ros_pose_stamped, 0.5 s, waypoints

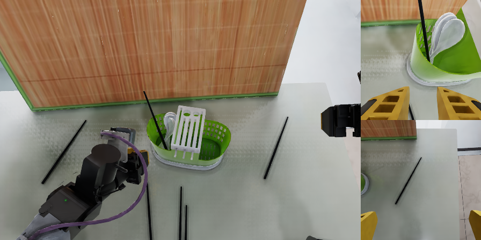R 275 -358 315, 49 -2 -87, -1 -100 1, 93. L 279 124 163, 67 -41 -61, -31 -91 27, 25. Camera 32 22 849, 44 -2 -90, -5 -100 -1
right_pose: {position: {x: 0.2749, y: -0.3577, z: 0.3151}, orientation: {x: 0.968, y: -0.005, z: 0.252, w: 0.008}}
right_gripper: {position: 0.0930}
left_pose: {position: {x: 0.2794, y: 0.1238, z: 0.1627}, orientation: {x: 0.893, y: -0.089, z: 0.397, w: 0.192}}
left_gripper: {position: 0.0249}

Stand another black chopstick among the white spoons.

right_pose: {position: {x: 0.2747, y: -0.3577, z: 0.3152}, orientation: {x: 0.968, y: -0.005, z: 0.252, w: 0.008}}
left_pose: {position: {x: 0.2533, y: 0.1218, z: 0.0437}, orientation: {x: 0.987, y: 0.041, z: 0.140, w: 0.074}}
left_gripper: {position: 0.0259}
